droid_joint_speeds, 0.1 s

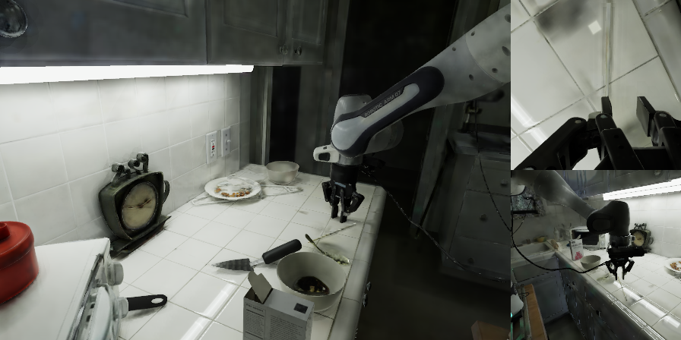R joints -20 16 -11 -115 4 131 -92, 519 -299 62, 0 0 -100, -87 50 0, 31. Camera 382 536 492, 42 -84 -34, -89 -45 2

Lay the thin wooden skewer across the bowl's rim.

[-0.01, 0.02, 0.01, 0.01, 0.00, 0.00, 0.00, 0.64]
